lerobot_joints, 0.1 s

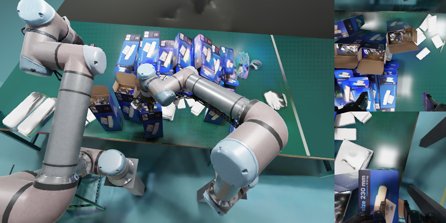R joints 133 -79 98 -109 -90 -61, 313 169 378, 0 0 -100, -97 -25 0, 31. L joints 87 -119 97 -94 -87 -1, 370 434 688, 46 4 -89, -1 100 3, 87. Camera -194 46 1226, 51 3 -86, 9 -100 2
{"right_j1.pos": 133.0, "right_j2.pos": -78.7, "right_j3.pos": 98.5, "right_j4.pos": -109.3, "right_j5.pos": -90.1, "right_j6.pos": -60.7, "right_grip.pos": 35, "left_j1.pos": 87.4, "left_j2.pos": -119.0, "left_j3.pos": 96.5, "left_j4.pos": -93.9, "left_j5.pos": -86.7, "left_j6.pos": -1.4, "left_grip.pos": 100}

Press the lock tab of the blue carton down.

{"right_j1.pos": 132.4, "right_j2.pos": -77.3, "right_j3.pos": 97.1, "right_j4.pos": -109.4, "right_j5.pos": -90.1, "right_j6.pos": -61.4, "right_grip.pos": 35, "left_j1.pos": 87.4, "left_j2.pos": -119.0, "left_j3.pos": 96.5, "left_j4.pos": -93.9, "left_j5.pos": -86.7, "left_j6.pos": -1.4, "left_grip.pos": 100}
